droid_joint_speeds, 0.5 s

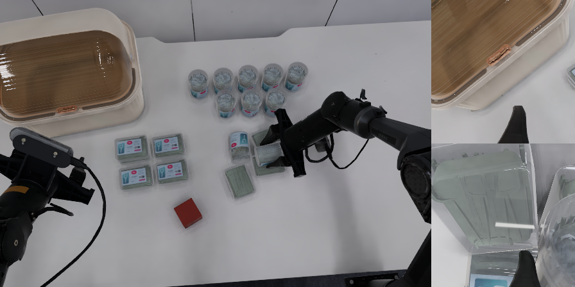R joints 10 119 -66 42 48 61, 335 -128 51, -7 54 -84, -99 -13 0, 53. L joints -3 59 -37 -1 25 32, 300 293 259, 73 -3 -68, -39 -84 -37, 65. Camera 85 28 845, 34 -3 -94, -9 -100 0

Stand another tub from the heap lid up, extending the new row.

[0.00, 0.00, 0.00, 0.00, 0.00, 0.00, 0.58, 0.00, 0.00, 0.00, 0.00, 0.00, 0.00, 0.34]
